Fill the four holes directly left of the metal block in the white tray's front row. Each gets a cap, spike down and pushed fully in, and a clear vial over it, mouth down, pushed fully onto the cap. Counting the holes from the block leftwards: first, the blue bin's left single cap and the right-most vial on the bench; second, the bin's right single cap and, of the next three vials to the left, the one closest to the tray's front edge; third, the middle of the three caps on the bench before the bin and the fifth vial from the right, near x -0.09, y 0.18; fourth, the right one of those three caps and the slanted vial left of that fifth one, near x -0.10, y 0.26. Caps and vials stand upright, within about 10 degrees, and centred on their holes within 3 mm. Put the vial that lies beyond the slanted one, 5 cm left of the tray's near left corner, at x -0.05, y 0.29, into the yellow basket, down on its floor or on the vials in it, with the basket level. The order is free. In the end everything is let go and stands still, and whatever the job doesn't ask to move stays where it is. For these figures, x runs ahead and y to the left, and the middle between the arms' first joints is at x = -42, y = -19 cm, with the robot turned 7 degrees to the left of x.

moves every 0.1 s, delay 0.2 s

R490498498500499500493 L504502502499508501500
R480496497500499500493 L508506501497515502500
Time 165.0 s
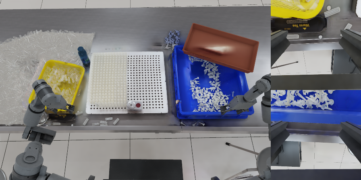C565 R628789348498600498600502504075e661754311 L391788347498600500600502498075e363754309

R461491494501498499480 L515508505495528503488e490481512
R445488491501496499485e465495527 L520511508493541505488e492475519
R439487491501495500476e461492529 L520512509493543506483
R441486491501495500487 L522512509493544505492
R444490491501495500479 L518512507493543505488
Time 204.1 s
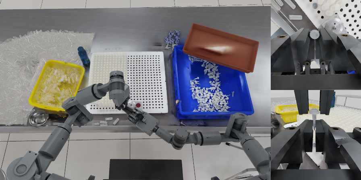C565 R478783353422519560561500580003e622767313 L477777353501600500560499580016e418731336

L500500500500500500483
L501499500500500500483
L500500500500500500492
hold
hold
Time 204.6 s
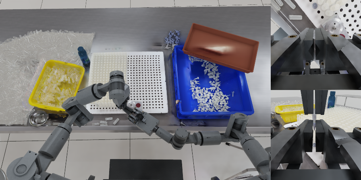C565 R478783353422519560561500580003e622767312 L477777353501600500560499580002e418731336

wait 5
R500501500500500500516
R500501500500500500515
R500500499500500500513
hold
hold
hold
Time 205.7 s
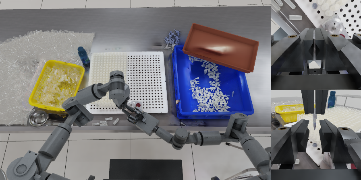C565 R478783353422519559560500580016e623767312 L477777353501600500560499580002e418731336

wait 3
R507495495
R515491489
R529485481e528513478
R540480474e537516469
R546486485496491502500 L498502500501504500498
R546492500495481502500 L496504500501508500498
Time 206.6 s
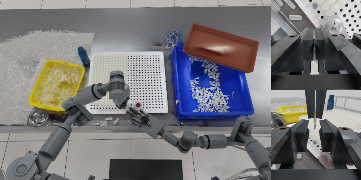C565 R489776344422518559560499580016e635763311 L477777353501600500560499580002e417732336

R553495522494477500500 L491509500502516501498
R555497531492475500500e576406540 L487513500503523501498
R533495524495485500500e538450515 L492508500502513500498
R519494518495498499500e517483500 L490510501502516500498
R521493518491501495500 L492508501502514501498
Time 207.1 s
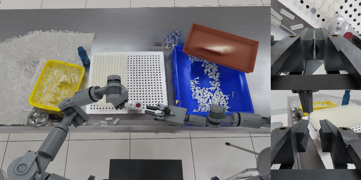C565 R512775350406522525527507596016e667741322 L473781353501600503579497561002e412733336

R517497514492488501500 L497502500
R529498523488478503500e493554461 L492508500502515500498
R544494532480472503500e486537480 L486515501503528500498
R557476533475467507500e478514505 L483516501503527501498
R564454535471472509500e475494522 L486513501503522501498
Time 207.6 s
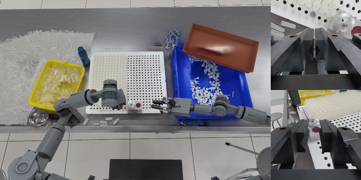C565 R522784361411542517525514596016e669739321 L469786353502600508595496531002e405735335

R566446539473482507500e471481533 L489511501502518500498
R565463541478495496500e481475529 L493509503501511500498e489507495
R556486532483503487500 L495507504501504500498e494507495
R556497524487509485500 L496507505
R559498520488515483500 L497506508
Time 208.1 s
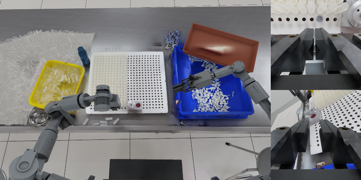C565 R553772379413545480508554584016e665735327 L463791354504599511600496502002e395738334

R562498514491519483500e535488482 L498505507
R562498509494521484500e538494474 L499504505
R564500504496523483500 L499502503
R565500501497524483500
R565498499499525482500
